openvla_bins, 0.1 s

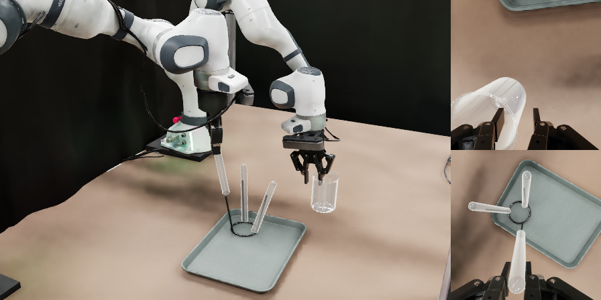R -25 -7 1276, 4 88 48, 14 47 -87, 20. L 277 96 1544, 10 94 34, -88 -8 47, 41. Camera 767, 0 -92 -38

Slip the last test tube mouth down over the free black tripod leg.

128 130 129 128 128 128 1 128 128 128 128 128 128 117
